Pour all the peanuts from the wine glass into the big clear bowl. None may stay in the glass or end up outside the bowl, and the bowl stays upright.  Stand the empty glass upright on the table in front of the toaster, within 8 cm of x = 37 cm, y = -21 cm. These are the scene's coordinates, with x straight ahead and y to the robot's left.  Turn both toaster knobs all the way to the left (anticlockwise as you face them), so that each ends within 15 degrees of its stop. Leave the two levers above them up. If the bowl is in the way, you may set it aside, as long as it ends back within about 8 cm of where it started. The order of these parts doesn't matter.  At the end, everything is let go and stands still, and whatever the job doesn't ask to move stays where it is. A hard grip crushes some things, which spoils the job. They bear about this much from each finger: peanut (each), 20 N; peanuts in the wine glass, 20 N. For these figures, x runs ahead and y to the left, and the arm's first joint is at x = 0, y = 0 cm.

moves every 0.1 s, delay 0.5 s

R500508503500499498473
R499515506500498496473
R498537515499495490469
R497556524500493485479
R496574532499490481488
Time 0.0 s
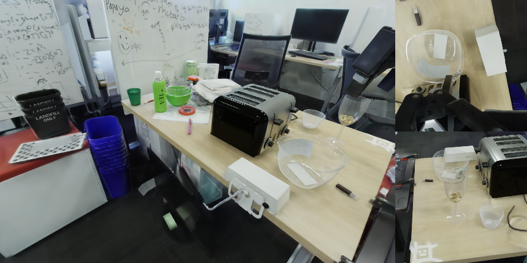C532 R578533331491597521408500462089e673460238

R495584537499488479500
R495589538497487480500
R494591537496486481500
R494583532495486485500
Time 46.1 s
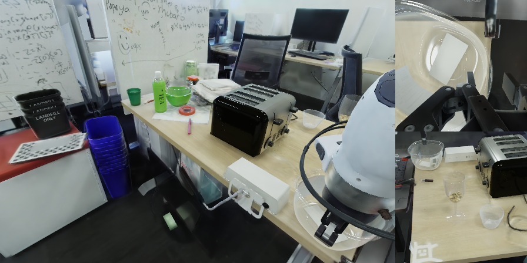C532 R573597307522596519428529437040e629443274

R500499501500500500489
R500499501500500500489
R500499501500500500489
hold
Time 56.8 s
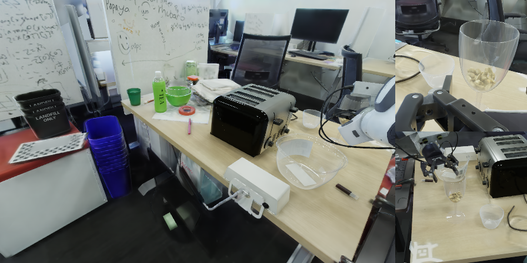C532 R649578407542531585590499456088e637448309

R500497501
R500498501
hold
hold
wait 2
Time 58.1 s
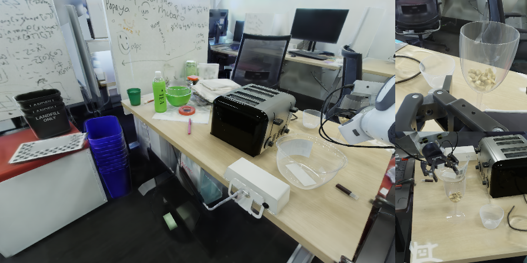C532 R649578407541531585590500456088e638448309

R513522530
R509520524
R506518520
R504515515
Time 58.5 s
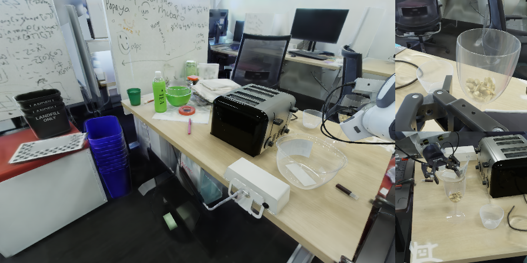C532 R653577412541530586590500457088e639449311

R503512512
R502510508
R501509505
R501508504
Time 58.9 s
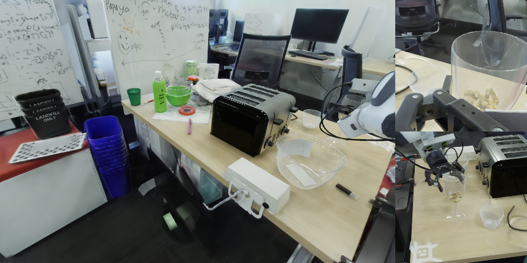C532 R657580420541531586590500456088e641452318

R500508503
R500507503500500500460
R499505502500500500460
R499503502501500500460
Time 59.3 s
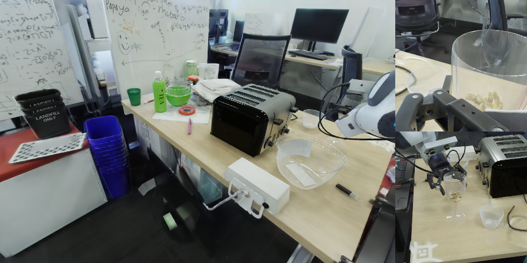C532 R658581422541531586590500456088e641453320

R499501500501500500460
R499501499501500500460
R498501499501500500460
R498501499
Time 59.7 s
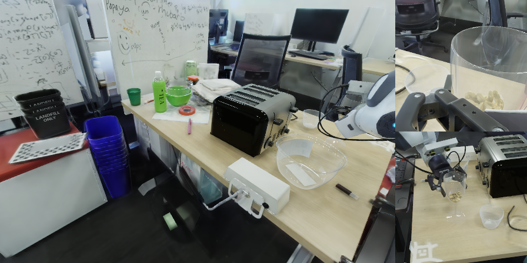C532 R658583423542531585590500456083e642454322

R499501499
R499501499
R499502499
R499498498
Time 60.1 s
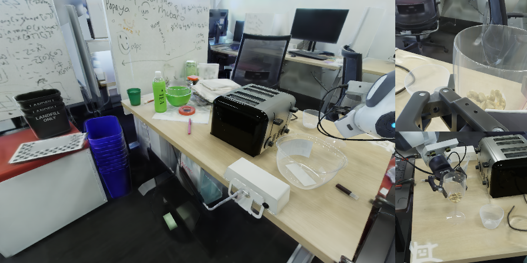C532 R658583424542531585590500456080e642454322

R499494498
R495484495499500499490
R492474491498500498490
R477466476495498491490
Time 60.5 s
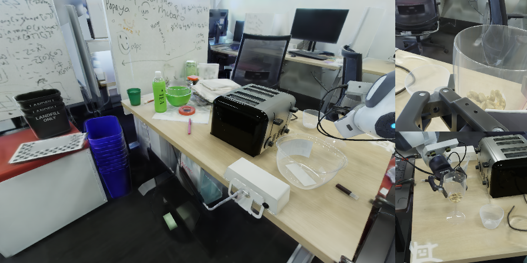C532 R658583424542531586590499456080e641454322

R464458460492497483490
R454457444490496477490
R450459434489495473490
R455464428489494471490
R461469425489494469490
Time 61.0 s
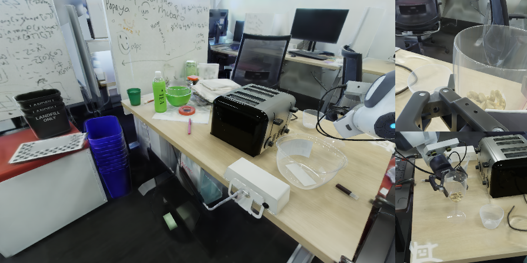C532 R656583423541531586590498457080e640454321

R467475424488494468490
R469479425487493468490
R471483427486493468490
R471486428486492468490
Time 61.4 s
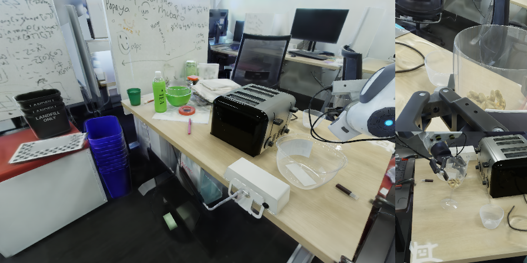C532 R642577411543533584590476463080e635449311

R475488435487493470490
R477491442487493472490
R485491458490495478490
R492491471493497484490
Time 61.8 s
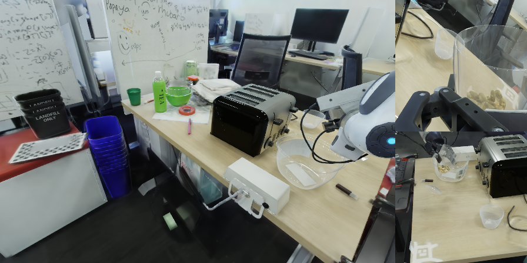C532 R628576390546532583581447476080e630446299

R500490485497499489490
R505490493499501493490
R507490497500501495490
R507491497500501496490
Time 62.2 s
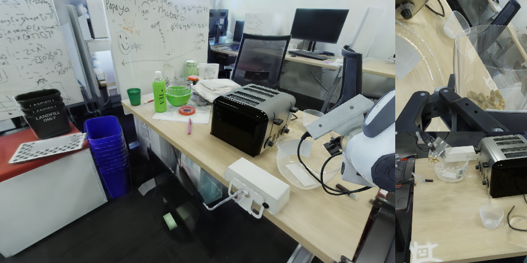C532 R617577370547532582565425492080e625445292

R507491497500501496490
R507491497500502496490
R506491498500501497490
R504492500
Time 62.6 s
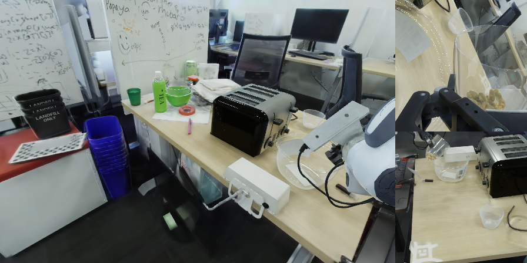C532 R614577365547532582559419497080e624445290

R503493501
R502495501
R502498501
hold
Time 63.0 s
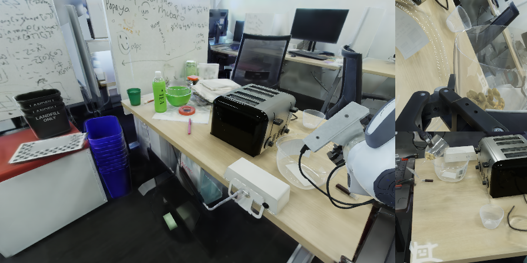C532 R615576365549531582557418497080e624445289

R500503500
R499504500
R498504500
R498504500
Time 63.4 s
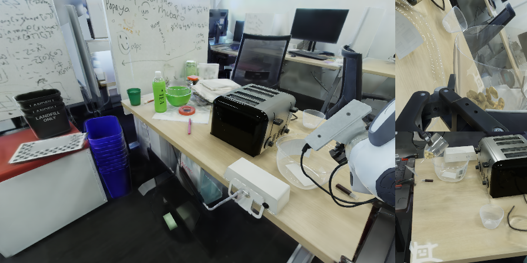C532 R616574365549529582556417496080e625444287

R498503500
R498503500
R499502500
hold
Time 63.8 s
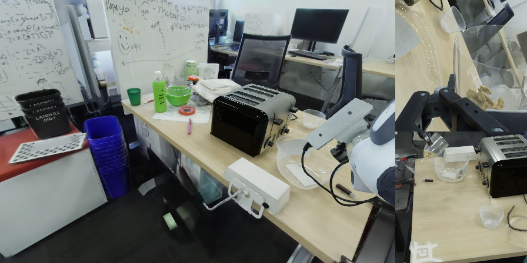C532 R617573365549529582556417496080e626444286

hold
R499501502498499497490
R499501503497498494490
R498500505492495486490
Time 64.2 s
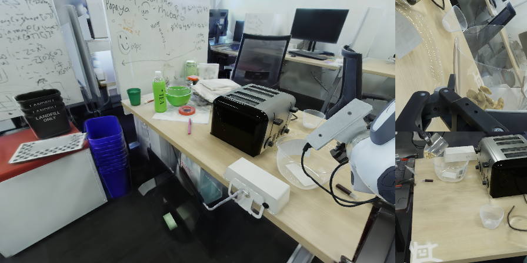C532 R616574365549530582556417496080e626444286

R497499508489493480490
R495499510486491474490
R493498512484490471490
R491499513484489469490
R490500514484489468490
R490501513485490470490
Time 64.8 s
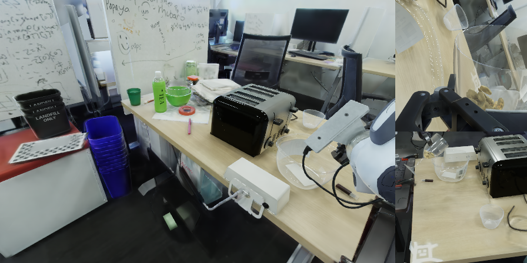C532 R617574365549530582549413502080e626444287

R490502512487491473490
R491503511489492476490
R492502511491493479490
R492502511492494480490
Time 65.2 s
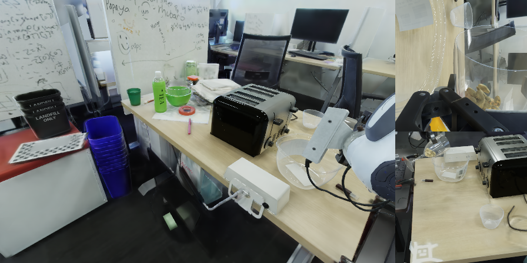C532 R615574366549530582523405521080e625444288

R492502510492494481490
R491503510492494482490
R491503510492494482490
R491503510493494482490
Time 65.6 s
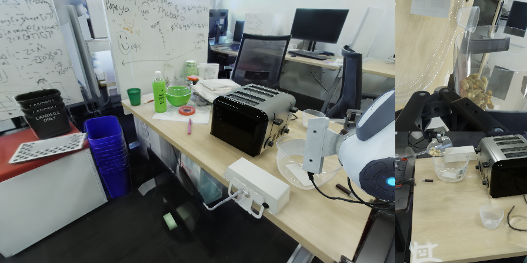C532 R612574368549529582496407536080e624445291

R491503510493494482490
R491504509493494481490
R490504508493494481490
R490504508493495483490
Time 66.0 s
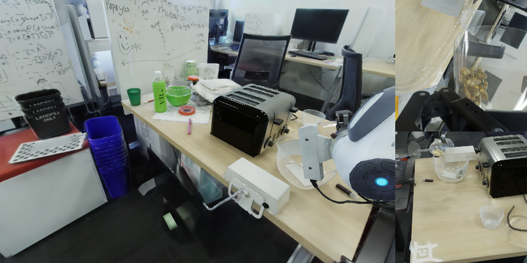C532 R610575369550529582479413544080e622446294

R490504507494495484490
R491502506496495487490
R493501506498496490490
R494500505500497493490
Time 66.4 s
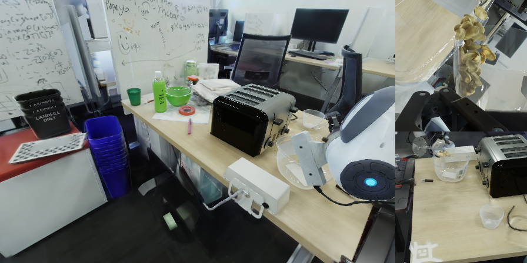C532 R608577370550529582463422550080e620447298

R495498504501498495490
R496498504502498496490
R496497504502498497490
R497497504502498497490
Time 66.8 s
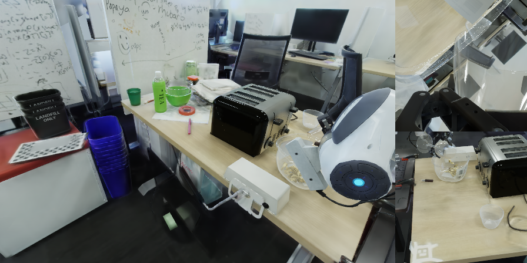C532 R607578371551529581452431554080e619449301

R497498503501498497490
R498499502
hold
hold
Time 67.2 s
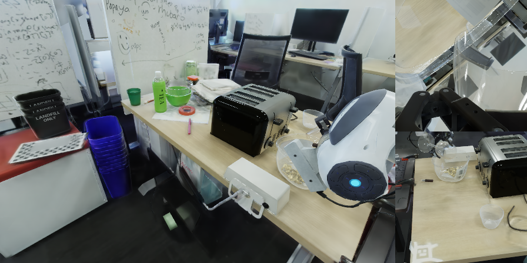C532 R606579371551528581450433555080e618449302

hold
hold
hold
R502498499502501504490
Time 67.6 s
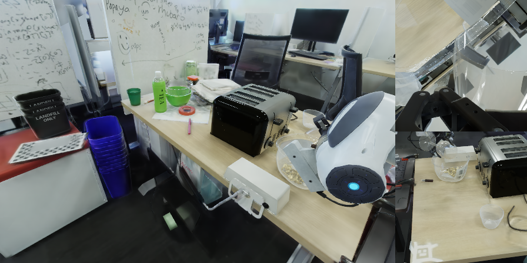C532 R605578372550526583447434553080e617450303

R504497499504502508490
R509494497510506518490
R514491495515508526490
R518489493519510533490
R522489490521511537490
R523490488521512540490
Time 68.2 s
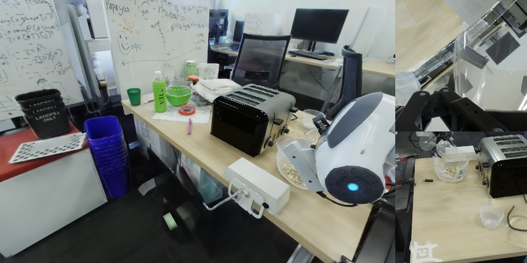C532 R605578372550526583447434553080e617450303

R524491486521513541490
R523490489521513542490
R524488492521514542490
R525484500522515542490
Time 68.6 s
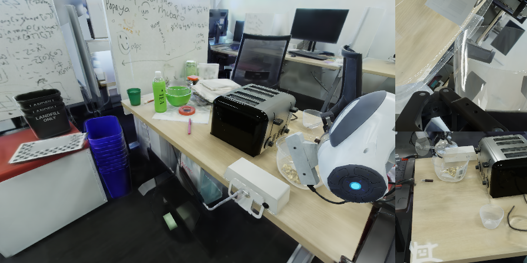C532 R607577372550525583467417545080e618449301

R527480508522516541490
R528481514523516541490
R528484518524516540490
R529491518524515540490
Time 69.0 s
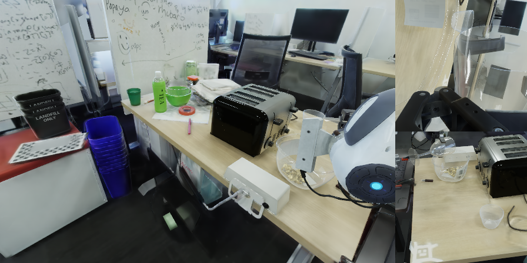C532 R612574370549526583510404524080e622446295

R529497518524515540490
R529503517524515540490
R528506516524515540490
R527511516523515541490
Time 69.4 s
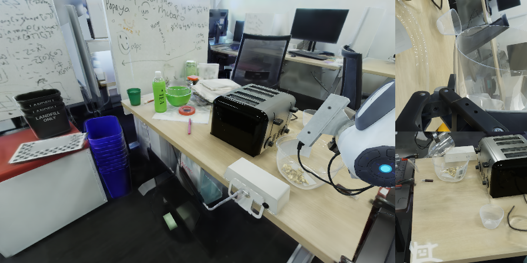C532 R617569374552526582543410501080e626444290

R526515516523515541490
R526522516522515541490
R526527517522516541490
R519533513516513533490
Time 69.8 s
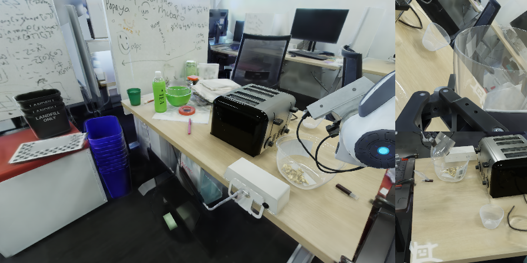C532 R624567381554525580570434473080e628444290

R513537509511510525490
R506539505505506517490
R502537503503504511490
R501530502502503508490
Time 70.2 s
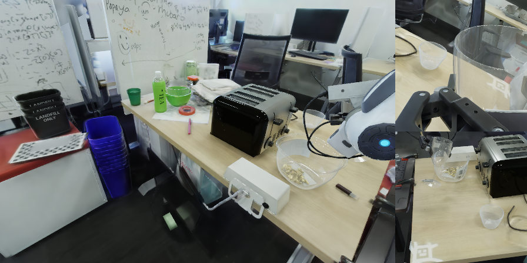C532 R632568386556526579583471451080e630444294

R502522501502502506490
R502515501502502505490
R503510501502502504490
R503506501502502504490
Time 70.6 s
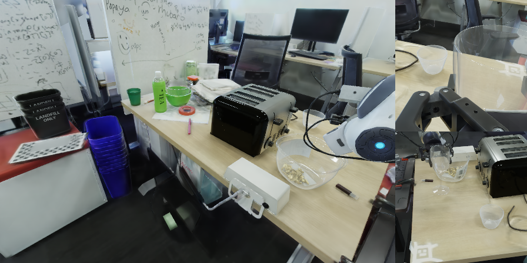C532 R635576388556529578582494443080e629447302

R502504500502502504490
R502504499501502504490
R503504499501502504490
R503504499501502504490
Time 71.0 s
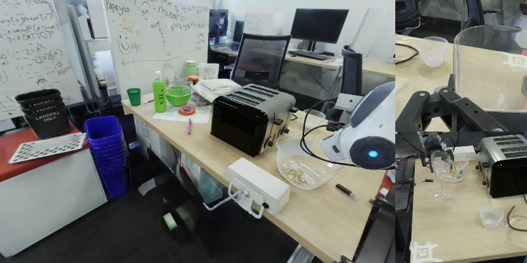C532 R635582388556530577582496443080e627449309

R502504499501502504490
R501504499
R500504499
R498503499
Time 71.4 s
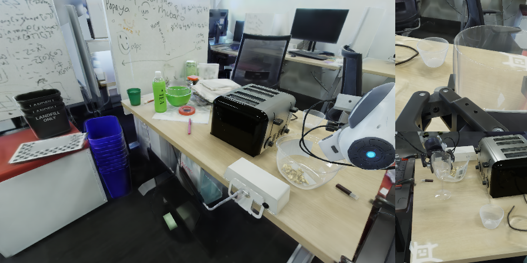C532 R635583389556530577582497442080e627450310

R498503498
R498503498
R498503498
R498503498499499501514
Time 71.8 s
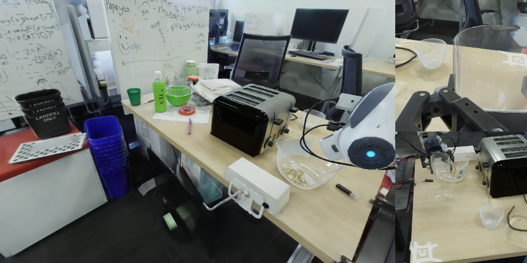C532 R636583389557530577581500441080e627450311

R497503498499499501509
R498503498499499501509
R499502498
hold
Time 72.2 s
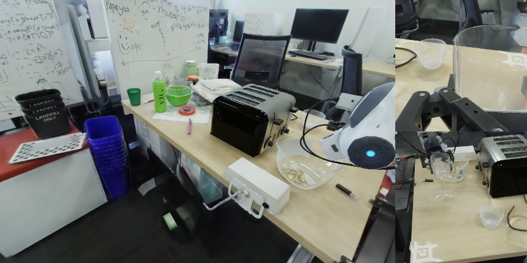C532 R636583389557530577580500441080e627450311

R501498500
R501498500
R501498500
R501498500
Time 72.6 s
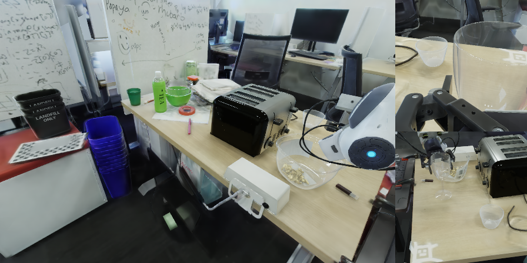C532 R636584389556531577581501441089e627450311

R501498500
R501498500
R498496496
R495494492
R487489481
R481484470
R476475462
R473467459
R477458463
R481452467
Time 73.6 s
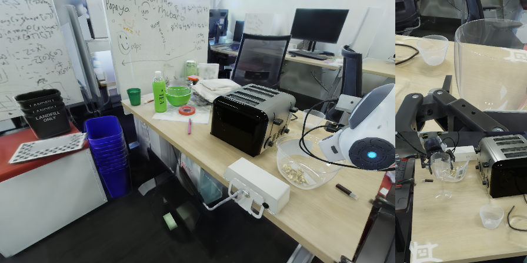C532 R635584388555532577581501442089e627450310

R489458475
R494465481
R498477486
R501487489
